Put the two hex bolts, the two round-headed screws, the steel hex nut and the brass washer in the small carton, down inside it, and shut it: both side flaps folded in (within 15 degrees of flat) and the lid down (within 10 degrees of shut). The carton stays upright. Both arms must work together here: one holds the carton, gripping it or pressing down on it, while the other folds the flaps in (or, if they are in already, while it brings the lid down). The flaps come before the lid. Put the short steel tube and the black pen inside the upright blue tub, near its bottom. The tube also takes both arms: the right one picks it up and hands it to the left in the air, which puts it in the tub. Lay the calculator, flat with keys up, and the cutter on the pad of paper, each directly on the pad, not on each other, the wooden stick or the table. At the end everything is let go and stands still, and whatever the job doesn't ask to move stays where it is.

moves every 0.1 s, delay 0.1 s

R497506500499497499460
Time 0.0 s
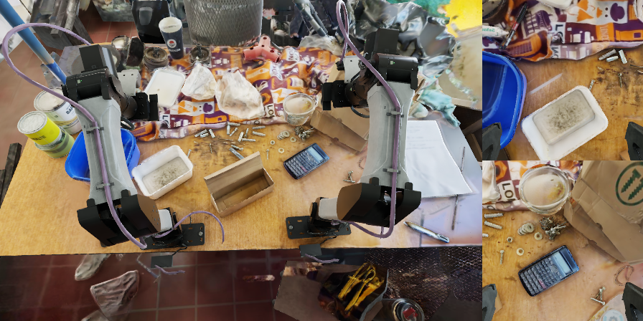C564 R567646365497588548600500506090 L430649356499589546600497508089

R494512500498493498460
R487527500495485496462
R480536500493478493482
R471550501491468491490
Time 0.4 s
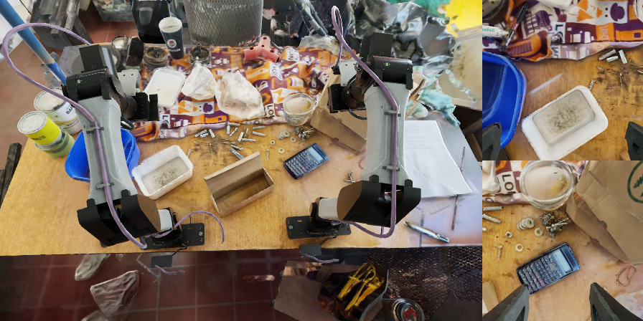C564 R565651365495590544599499513038 L430649356499589546600497508089

R467559502490462489500
R464570504488456487500
R463574505487453486500
R464571506489453486500
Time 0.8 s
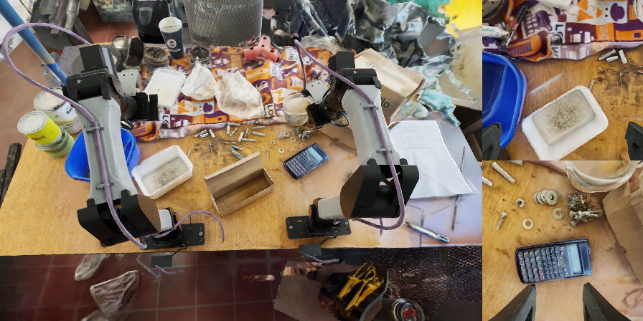C564 R555671364490596526587496549033 L430649356499589546600497508089

R466568506490454487500
R471559505492459489500
R474553505492463490500
R480543503494469492500
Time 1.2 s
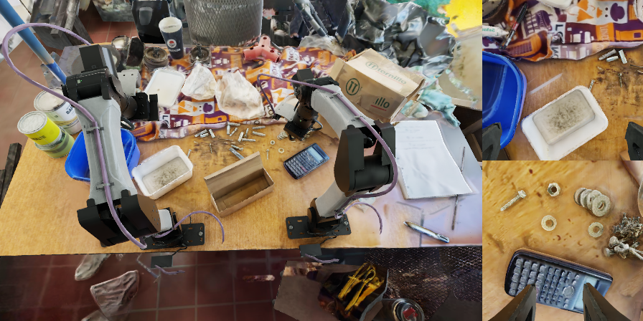C564 R544693366493599509556497582033 L430649356499589546600497508089

R483536501494474493500
R489526498495480494500
R493519497495485495500
R497510496496490497500
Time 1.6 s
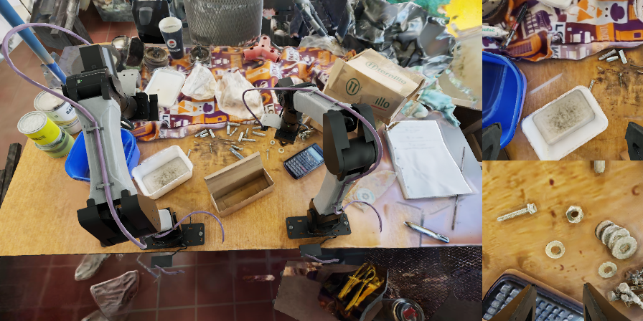C564 R538705368498600503535498594033 L430649356499589546600497508089

R499505495497494498500
R500502495497496499500
R500501494497497499500
R500501493497497499500
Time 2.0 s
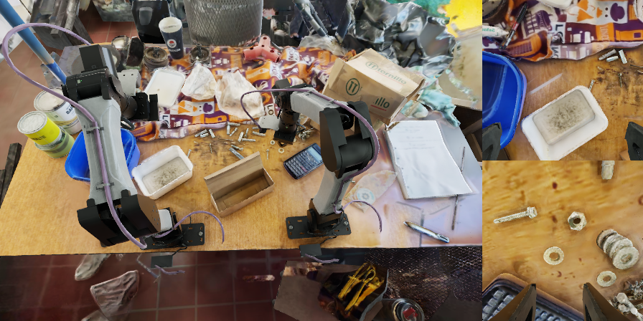C564 R538706369499600502530498595033 L430649356499589546600497508089

R501501493497498499500
R501501493497498499500
R501501494497499499500
R501501494497499499500
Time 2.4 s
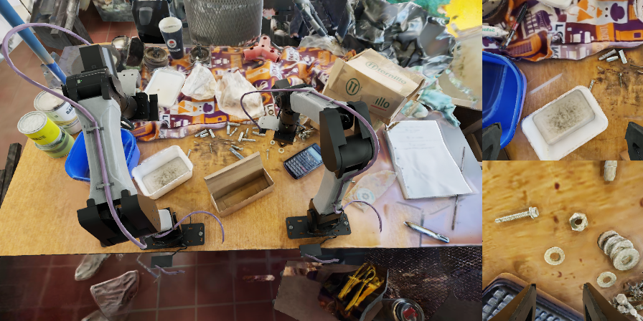C564 R538706369499600502528498596033 L430649356499589546600497508089

R501501496
R501501498
hold
hold
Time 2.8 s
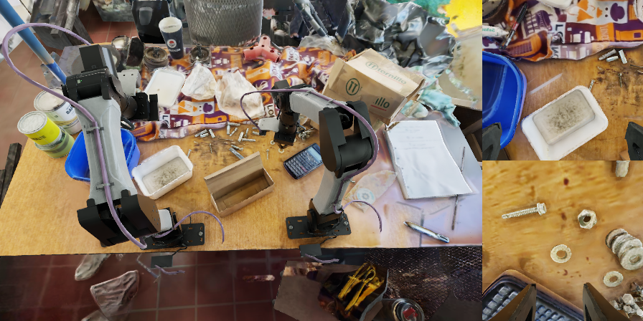C564 R538706367500600499528501596033 L430649356499589546600497508089

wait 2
R500505501
R500512501
R500521501
R501530501
R500530502
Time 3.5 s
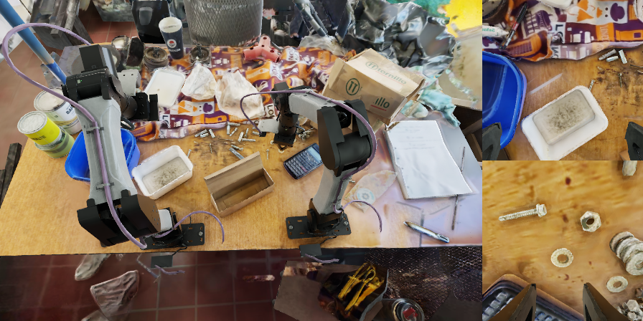C564 R538710367500600498528502596033 L430649356499589546600497508089

R499526504
R499519506503501501500
R499515506503501501500
R499511504503501501500
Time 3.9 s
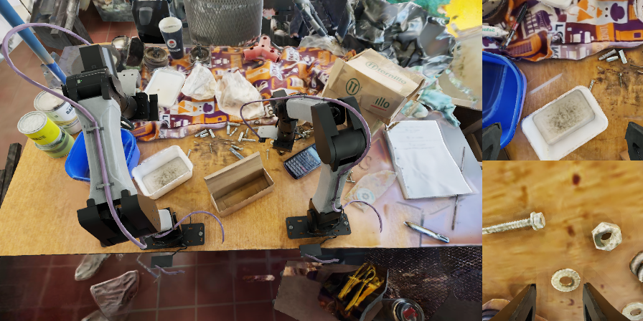C564 R538717366501600497527503596033 L430649356499589546600497508089

R500509503
R500506502
R500505502
R500505501
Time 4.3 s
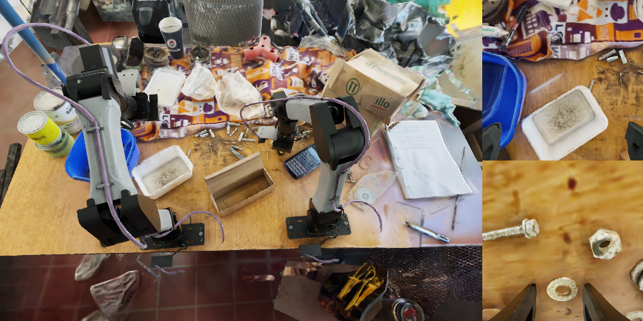C564 R538719367500600498527502596033 L430649356499589546600497508089

R500505501
R500505501502501501495
R500505502502501501495
R500505501501501501495
R500505499500501501495
R500505499500501501495
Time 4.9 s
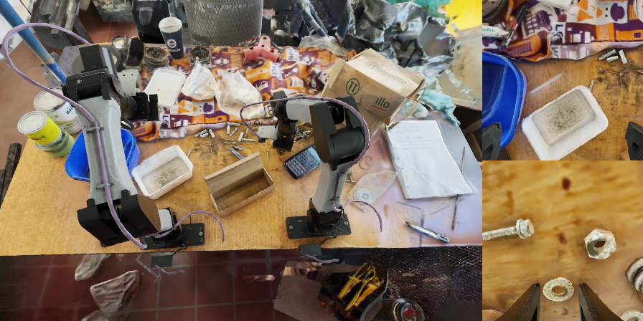C564 R538719368501600500527500596026 L430649356499589546600497508089

R499505498500501501495
R499505497499501501495
R500504497499500501495
R500504497499500501495
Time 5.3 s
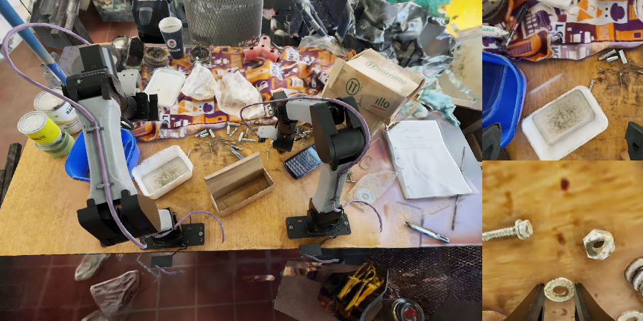C564 R538719368501600500527500596020 L430649356499589546600497508089

R500504497499500501495
R500504497499500501495
R500504497499500501508
R500504497
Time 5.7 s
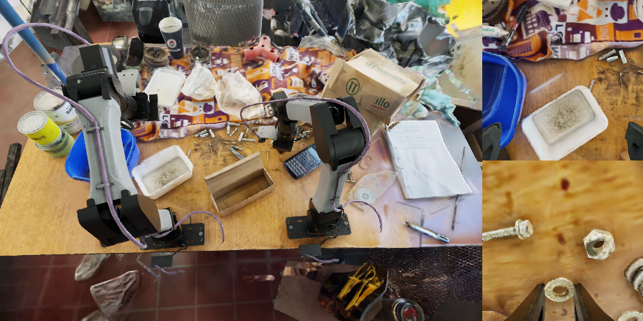C564 R538719368501600500527500596020 L430649356499589546600497508089

R500504497
R499504497
R499505497
R499504497
R500504497
R500505497
R500504497
R500504497
R500504497
R500505497
R499504497
R499499497
R500494497
R500483498499498501500
R499473498500495501500
R498454496500491501500
R496437498502488502500
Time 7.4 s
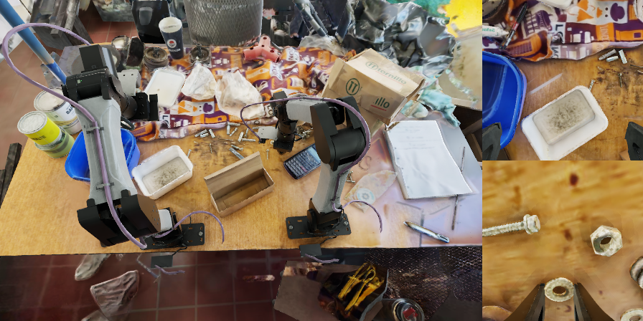C564 R538717367501600498526501597020 L430649356499589546600497508089

R489421489504483503500
R484415475502479503500
R477420456500475502500
R474426445499475502500
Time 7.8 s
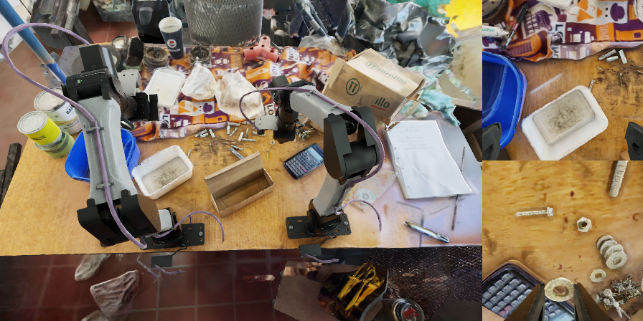C564 R534697367498600505510495599020 L430649356499589546600497508089

R470446433498476501500
R468462427498477501500
R468480428498479501500
R470493433499483501500
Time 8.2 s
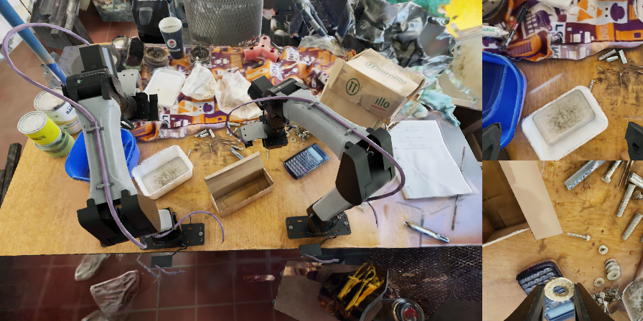C564 R520681349494600506480493598020 L430649356499589546600497508089

R478510446499486500500
R482519459501488501500
R489531479502490503500
R491537493504490505500
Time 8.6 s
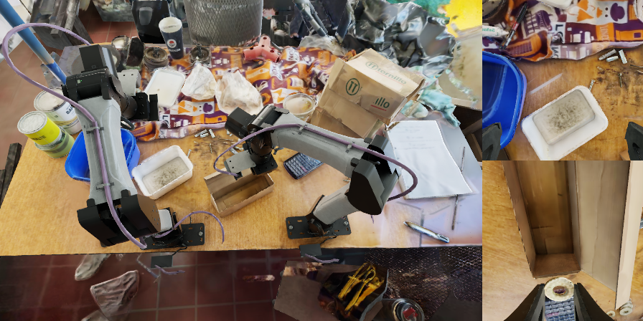C564 R512687331496600502460497592020 L430649356499589546600497508089

R491538501505492507500
R488535505505493508500
R485530506505495508500
R484528506504497507500
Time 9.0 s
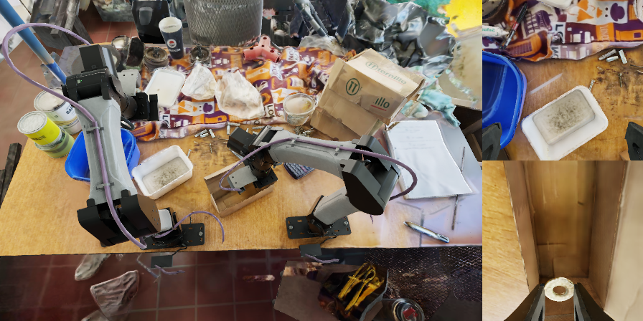C564 R514702329496600502454497589020 L430649356499589546600497508089

R485523505504498505500
R487518505503498505500
R488511505503499505500
R490508505503499504500
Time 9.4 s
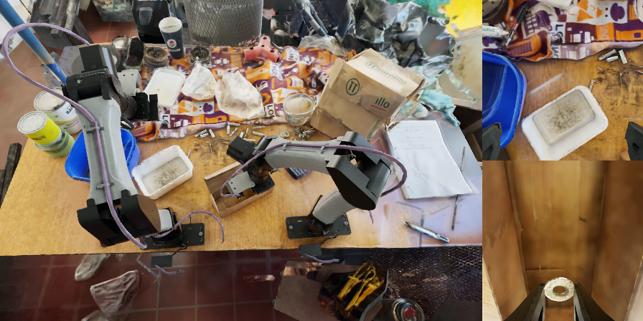C564 R512711329494600503453494588020 L430649356499589546600497508089

R492503504502499503500
R493500503502499503500
R495497502502499502514
R496496501501499501506
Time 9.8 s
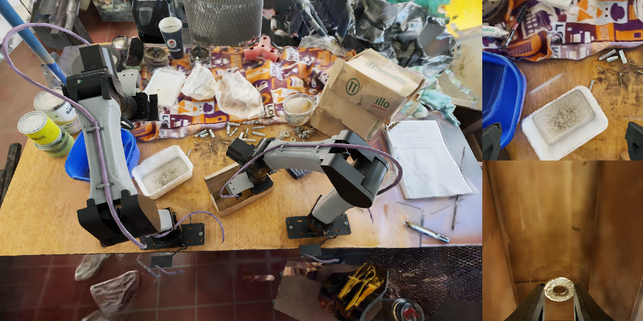C564 R510714330492600505453492588022 L430649356499589546600497508089

R497496501
R498496501
R498496501
R498496501
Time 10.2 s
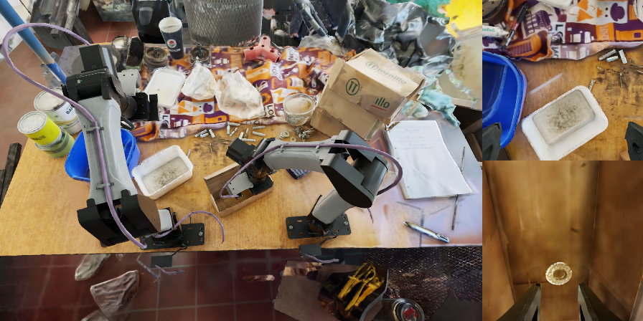C564 R510714330492600505453492588026 L430649356499589546600497508089

R498496501
R498496502
R499497502
R500498501
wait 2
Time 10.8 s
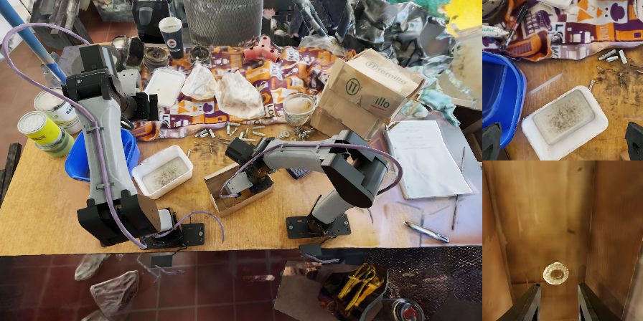C564 R510713330491600505452492587026 L430649356499589546600497508089

hold
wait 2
R500493500
R501487500
R502473499
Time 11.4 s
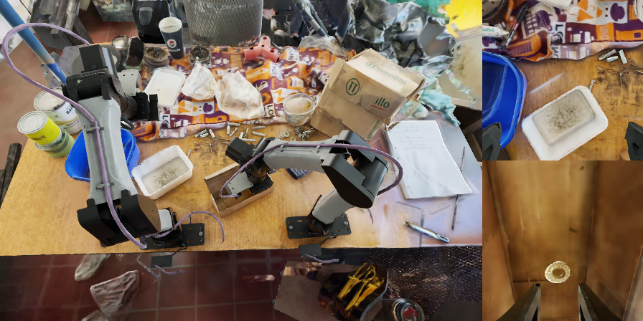C564 R510712330491600505452492587026 L430649356499589546600497508089

R504463498
R506450497499503499500
R509442495498506497500
R513443497496509495500
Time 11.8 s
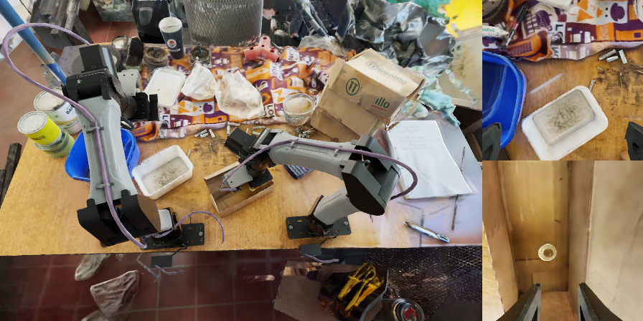C564 R508699331487599507453487587026 L430649356499589546600497508089

R516448499495511493500
R523464512494513492505
R528476524494514492505
R533495543493515491500
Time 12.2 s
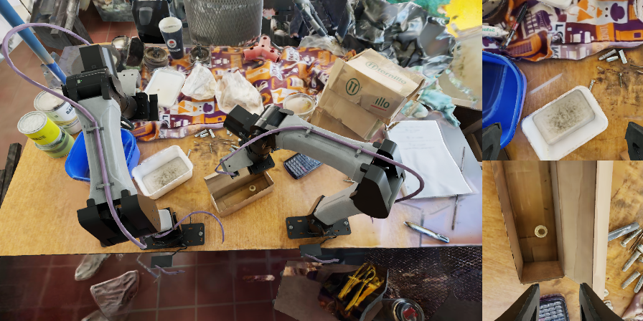C564 R509680335488599508461487591029 L430649356499589546600497508089

R533507554493513492500
R530524560493512493500
R526535561494511495500
R518545555496509497500
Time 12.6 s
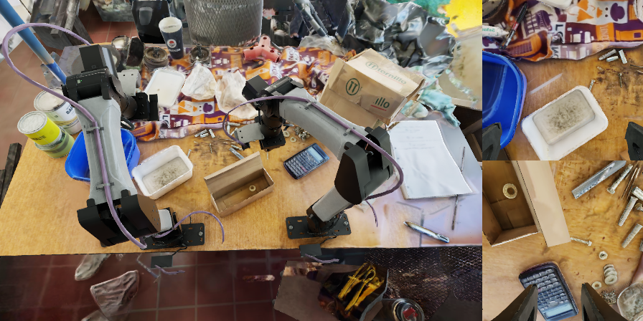C564 R521681352496600504479496598030 L430649356499589546600497508089

R512550552498508499500
R507548546500507500500
R506546541501507500500
R505539534501506500500
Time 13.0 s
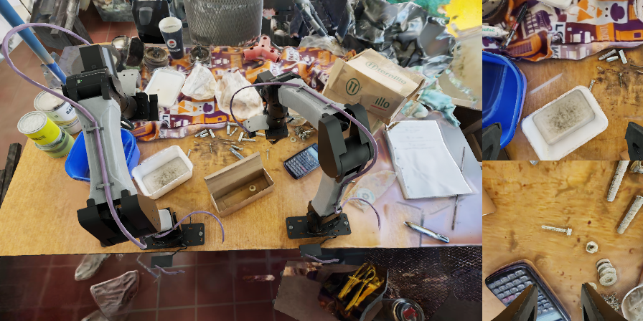C564 R527695366500600499489501599030 L430649356499589546600497508089

R505534529501505500500
R504525523501504500500
R502519518501503500500
R501513513
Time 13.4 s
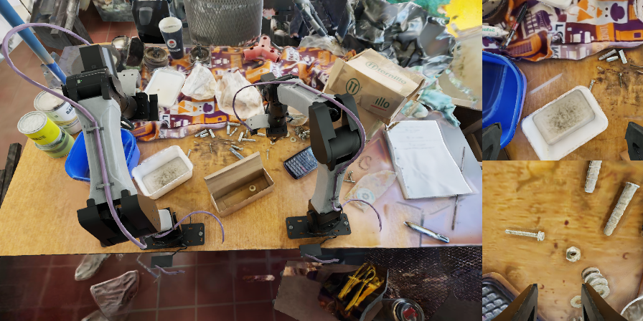C564 R529704373500600499495501600030 L430649356499589546600497508089

R501510508
R502509505
R502508504
R502508503
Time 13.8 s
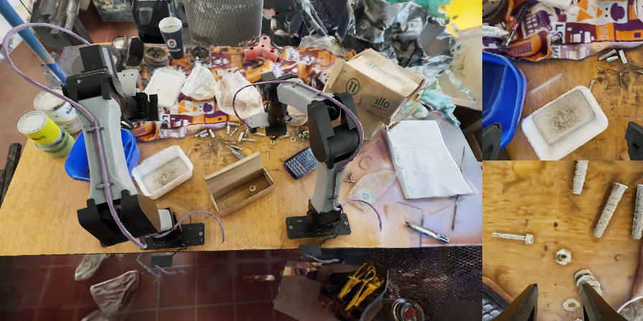C564 R529705375499600500495500600030 L430649356499589546600497508089

R502508503
R502508502
R502505501
hold
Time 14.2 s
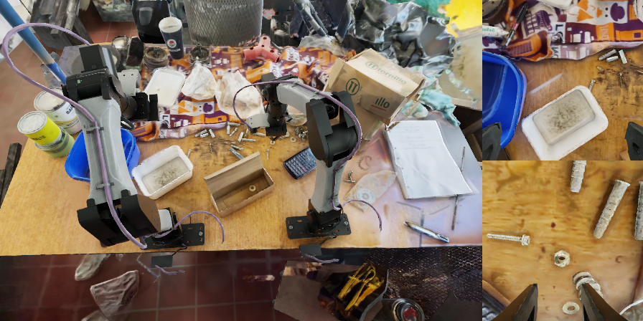C564 R529707376500600499496501600030 L430649356499589546600497508089

hold
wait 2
R501506499
R502511499
R503521499
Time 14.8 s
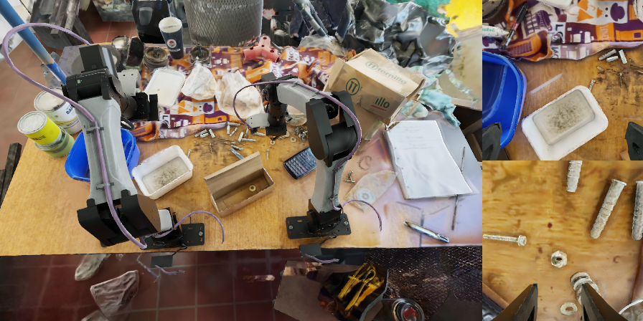C564 R529707377500600500496500600030 L430649356499589546600497508089

R504529498
R503529498
R501525500
R500518501
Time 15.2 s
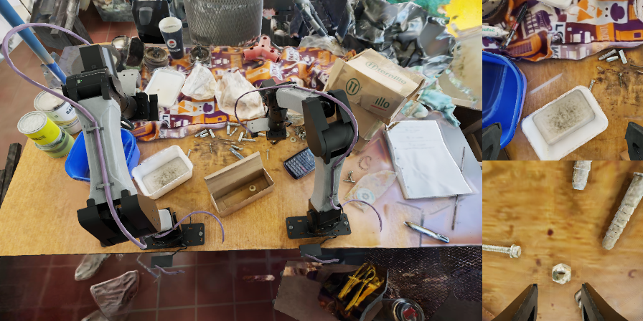C564 R530714376500600499496501600030 L430649356499589546600497508089

R499515501
R500511500
R501509499
R501506498
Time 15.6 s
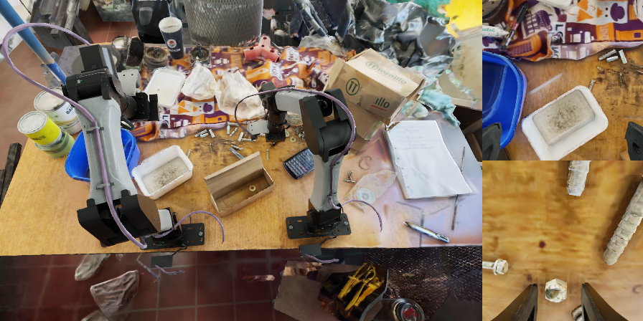C564 R530718377500600500496500600030 L430649356499589546600497508089

R501505497
R502505495
R502505495
R502504495498500500495
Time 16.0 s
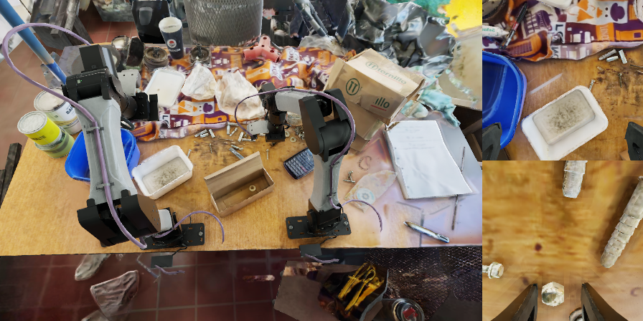C564 R530719377500600501496499600030 L430649356499589546600497508089

R501502497499500500495
R501502498499500500493
R501502498499500500493
R501502498499500500493
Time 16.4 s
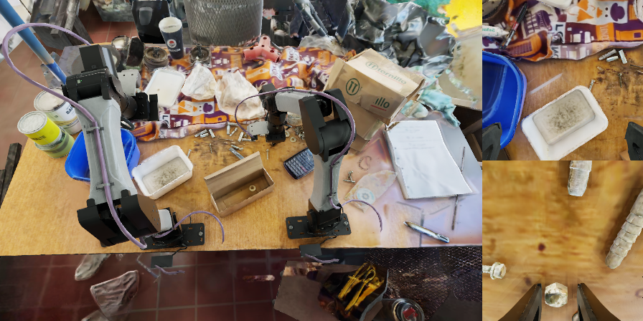C564 R530719377500600500496500600023 L430649356499589546600497508089

R500502498499500500493
R500502498499501500493
R500502498499501500493
R500502498499500500494
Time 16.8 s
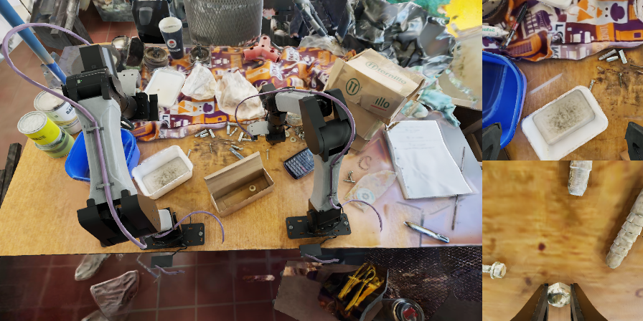C564 R530719377500600500496500600015 L430649356499589546600497508089

R500502498499500500495
R500502498499501500495
R500502498499500500506
R500502498
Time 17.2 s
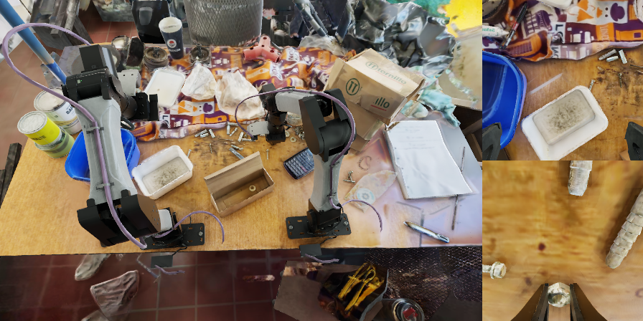C564 R530719377500600500496500600014 L430649356499589546600497508089

R500502498
R500502498
R500502498
R501502498
R500502498
R500502498
R500502498
R500502498
R500502498
R500502498
R500502498
R500496498
R500491498
R500481498
R500472498499498501500
R498454497500496502500
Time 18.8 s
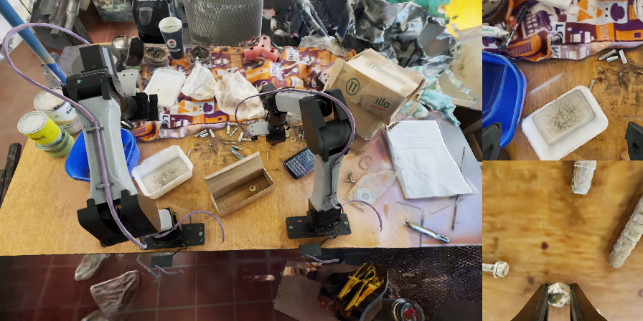C564 R531719376500600499496502600014 L430649356499589546600497508089

R495438499502493504500
R486423487504490507500
R480416472505488508500
R474419453503487508500
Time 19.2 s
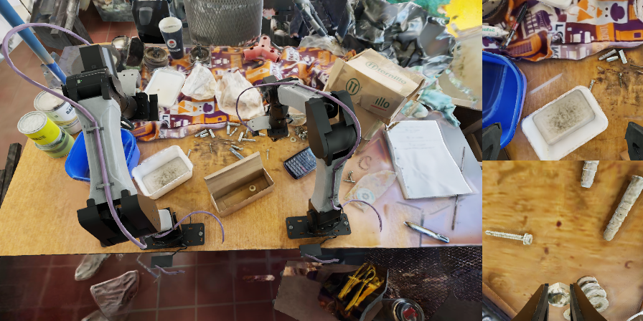C564 R530706374499600498491502600014 L430649356499589546600497508089

R468424441502485508500
R465436434501486508500
R466444430501488508500
R466460427501490508500
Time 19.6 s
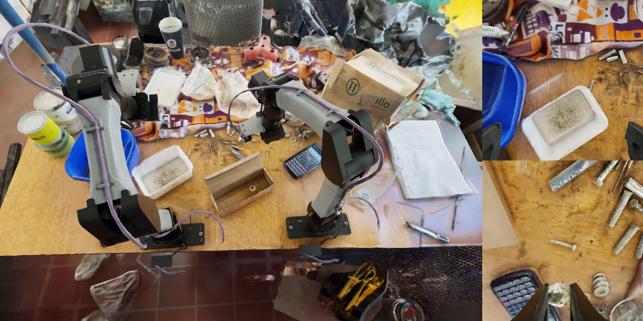C564 R520687358493600500474498596014 L430649356499589546600497508089

R468474425500491507500
R472490430499493507500
R473498439500495507500
R478510457501496509500
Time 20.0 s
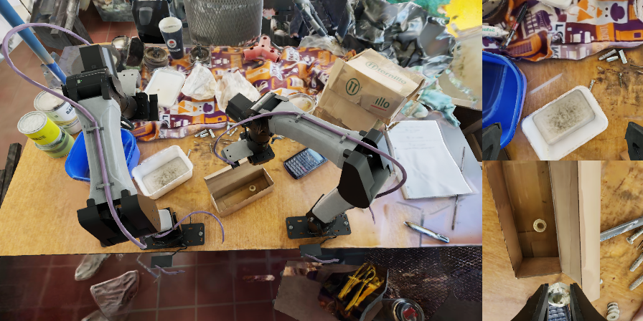C564 R509683336491600498459498591014 L430649356499589546600497508089

R479518472503497511500
R483527488503497512500
R482531498504496513500
R479530502504497513500
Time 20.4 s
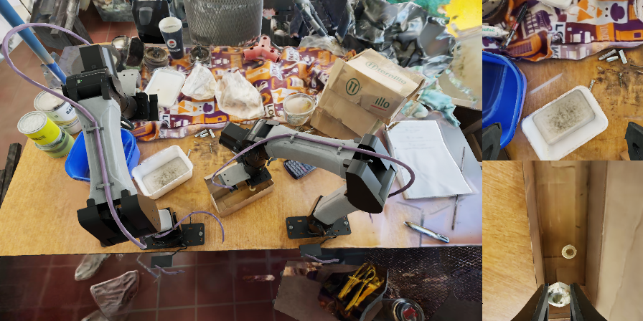C564 R508695325491600496454500589014 L430649356499589546600497508089

R477527503505497513500
R475524504504497512500
R476522503504498511500
R476515504504498510500
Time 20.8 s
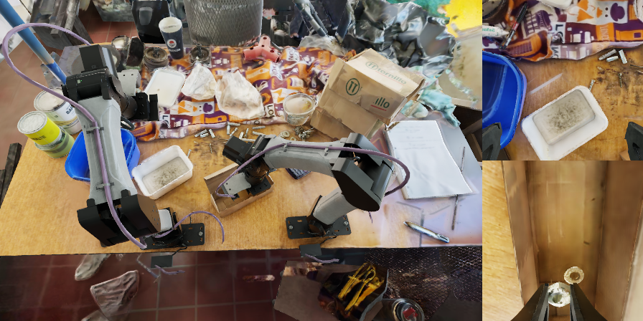C564 R507708324489599496453498588014 L430649356499589546600497508089

R477510503503498510500
R478504504503499509500
R480502503503499509500
R482498502502499508500
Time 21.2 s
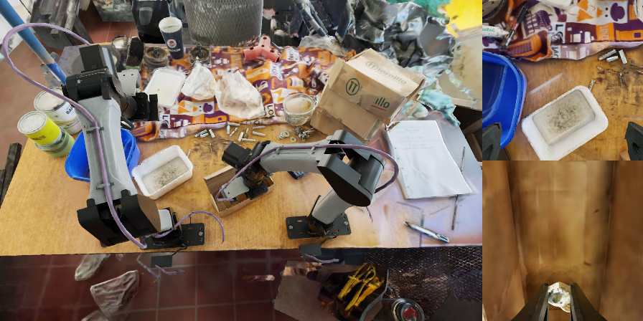C564 R505715325487599497453496588014 L430649356499589546600497508089

R484494501502499507500
R485491501502499506514
R486490501501499506507
R487490501501500506500
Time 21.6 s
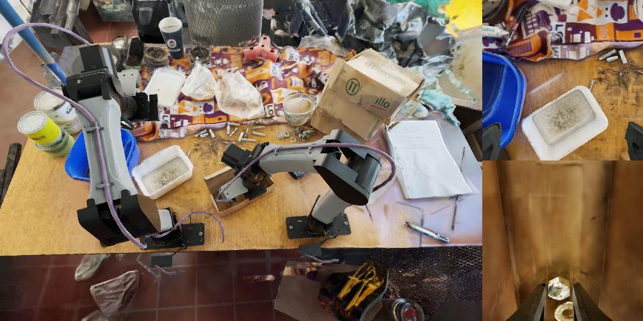C564 R504716325485599498452494588022 L430649356499589546600497508089

R488491501501500505500
R489491501501500505500
R490491501501500505500
R491491502501500504500
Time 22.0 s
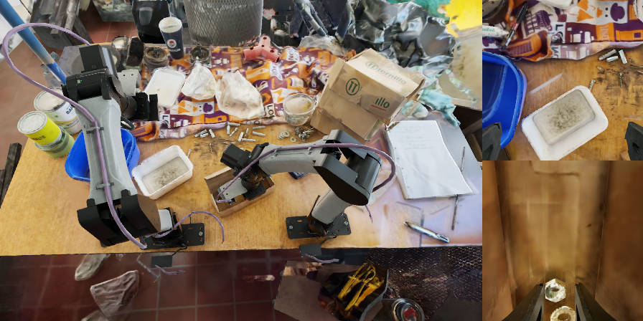C564 R503716324484599498452494588022 L430649356499589546600497508089

R493493502501500503500
R496495502
hold
hold
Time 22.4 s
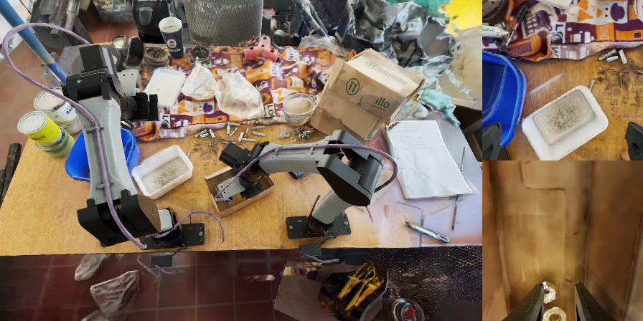C564 R501714325480598499452491587022 L430649356499589546600497508089

hold
R503494500
R504487500
R507471500
R510459500
R513451499498513498500
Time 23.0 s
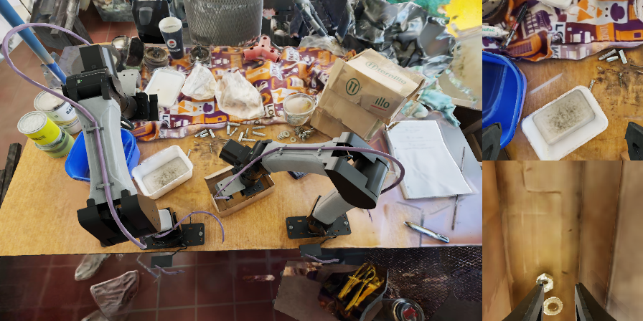C564 R500708325478598500452489587022 L430649356499589546600497508089

R515449497495525496500
R518452497491541493500
R519455498489552492500
R527465502488559491540
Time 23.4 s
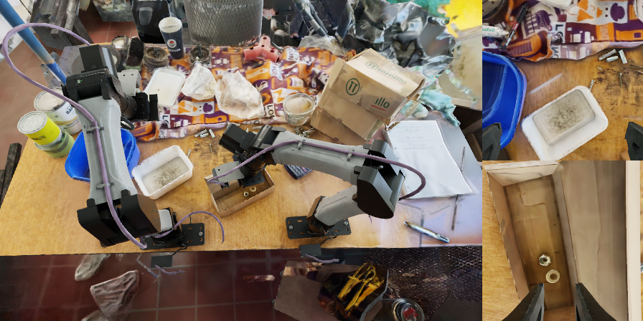C564 R500689326475597503474490596022 L430649356498589546600497508089

R535473507488562490540
R546485512489564490540
R553493518490565491529
R558501521491565492520
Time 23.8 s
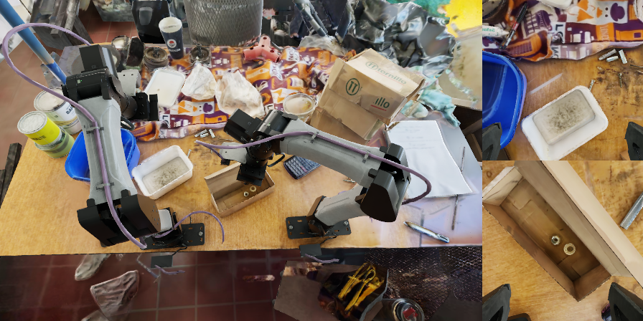C564 R507679327480598504531503595076 L430649356498589546600497508089

R559506522491563492506
R559514521490562494500
R557519520491561497500
R554523520493560501500
